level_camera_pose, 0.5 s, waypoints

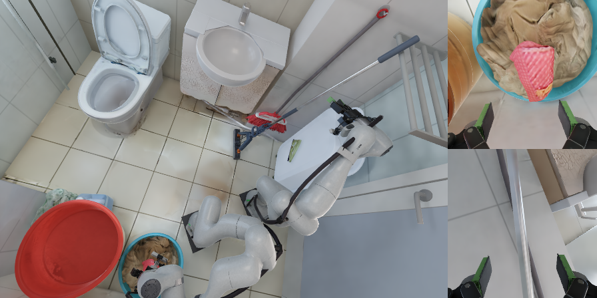R 750 734 619, -32 31 90, -92 -34 -21, 88. L -99 1276 -212, -15 99 -2, 90 13 -43, 87. Camera 1599, 22 90 37, 97 -24 0
R688683405468531590408466479088 L475819197485599498590513457087

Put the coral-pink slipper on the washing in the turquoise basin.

done
